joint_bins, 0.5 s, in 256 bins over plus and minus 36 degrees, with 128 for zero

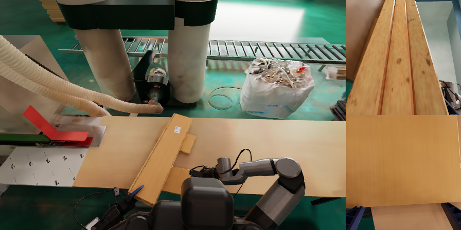R joints 64 -147 -67 -138 93 -35 98, 262 -72 17, 7 39 -92, 98 -19 0, 102. L joints 74 72 9 -126 18 -54 -17, 193 259 88, 75 -66 -7, 7 -3 100, 55. Camera -48 62 1046, 65 4 -76, 4 -100 -1

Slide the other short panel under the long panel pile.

127 106 119 129 150 127 176 255 120 127 121 133 126 125 129 36
